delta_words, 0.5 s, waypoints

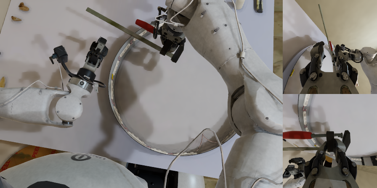R -50 706 364, -29 95 4, 84 28 -47, 20. L -267 622 346, 32 13 94, 49 -87 -5, 32. Camera 845, -20 95 25, 98 20 0

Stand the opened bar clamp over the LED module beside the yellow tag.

R left 49 up 6 away 12 tipnear 1 cw 2 tipleft 8 close 20 L right 21 down 15 near 8 tipaway 0 close 1
